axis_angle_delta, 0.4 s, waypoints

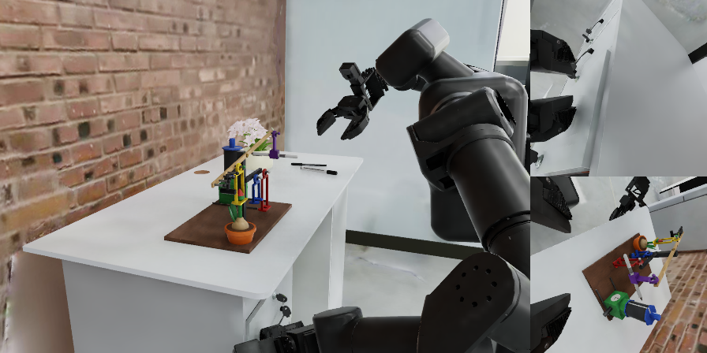R 320 -279 191, 40 69 -61, 87 -50 0, 82. L 324 212 -197, 52 -53 -67, 47 -47 74, 30. Camera 55 958 423, 34 -90 -27, -94 -35 0

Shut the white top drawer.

right position: 0.0 0.0 0.0; rotation: -0.92 0.18 0.34 0.1; gripper: 8.2
left position: 0.9 0.0 0.0; rotation: -0.10 -0.57 0.81 0.2; gripper: 3.1
